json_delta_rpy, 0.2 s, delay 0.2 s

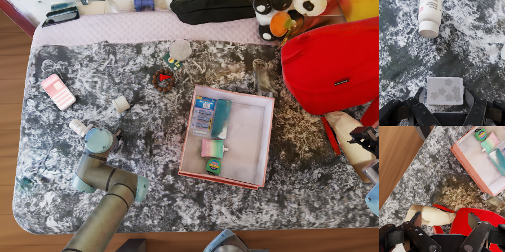R 396 -500 397, 9 -11 -99, 79 61 0, 88. L 490 270 20, 11 13 -98, 79 -62 1, 78. Camera 328 -37 1097, 21 0 -98, -2 -100 0

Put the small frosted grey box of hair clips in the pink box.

{"right": {"grip": 0.99}, "left": {"position": {"x": -0.3, "y": 0.1, "z": 1.0}, "rotation": {"roll": 0.0, "pitch": 0.0, "yaw": -0.3}, "grip": 0.41}}
